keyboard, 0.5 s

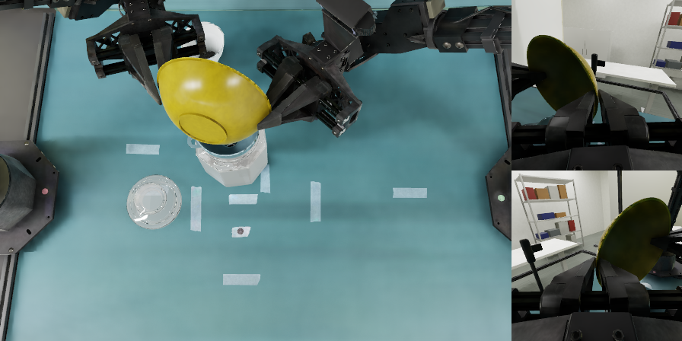R -15 522 214, -73 -14 -67, -69 9 72, 2. L -144 518 252, 30 -14 -94, -95 -10 -29, 2. Camera 779, -4 96 28, 100 4 0

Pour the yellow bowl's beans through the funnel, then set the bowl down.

R> d2 w6 k4 j1 x2 L> d2 w6 k4 j1 x2
